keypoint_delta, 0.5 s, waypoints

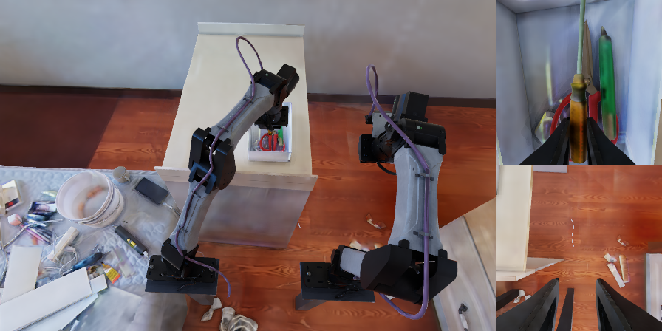R 325 608 425, 3 88 48, 100 -1 -5, 32. L 75 702 592, 6 96 28, 100 -4 -8, 13. Camera 1071, 0 85 53, 100 0 0

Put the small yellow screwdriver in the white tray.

R498499500498501500507501499 L501523504479504493505502491
